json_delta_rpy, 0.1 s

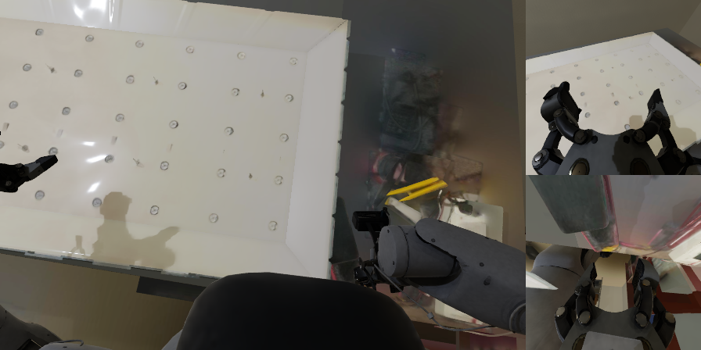R 213 -212 111, -17 -3 -98, 17 -99 0, 67. L 352 454 334, 89 -35 -27, -36 -93 2, 121. Camera 191 23 879, 27 4 -96, 15 -99 0

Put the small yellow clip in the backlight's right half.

{"right": {"position": {"x": -0.6, "y": 0.6, "z": -0.7}, "rotation": {"roll": -0.2, "pitch": -0.1, "yaw": 0.0}}}
